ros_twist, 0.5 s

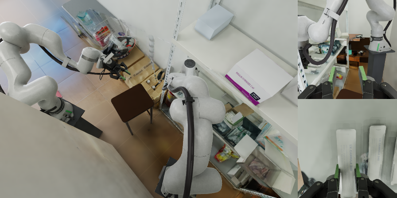R 639 -232 778, 13 -1 -99, -36 -93 -4, 31. L 391 123 996, -14 -99 0, -99 14 1, 48. Camera -24 -264 1938, 33 17 -93, 46 -89 0

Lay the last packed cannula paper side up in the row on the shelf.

right_twist: {linear: {x: -0.001, y: -0.001, z: 0.001}, angular: {x: 0.00, y: 0.01, z: 0.00}}
right_gripper: {position: 0.000}
left_twist: {linear: {x: 0.000, y: 0.000, z: 0.000}, angular: {x: 0.00, y: 0.00, z: 0.00}}
left_gripper: {position: 0.048}
